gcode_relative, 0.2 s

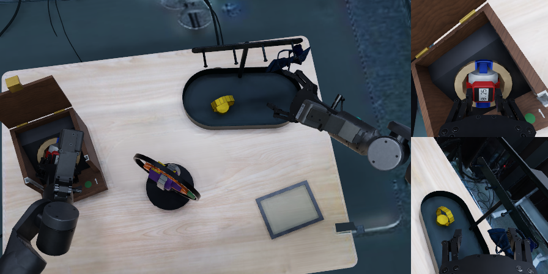R 494 -212 185, 72 61 -33, 67 -51 54, 70. L 430 288 90, 68 17 -71, -20 -89 -41, 33. Camera 120 -1 1121, 30 -4 -95, -13 -99 0

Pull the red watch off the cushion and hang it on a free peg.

T1 G91 G1 X-7.9 Y22.6 Z13.3 A2.5 B4.3 C-1.0 S71.3
T2 G91 G1 X-8.4 Y-2.7 Z8.8 A0.0 B0.0 C0.0 S0.0
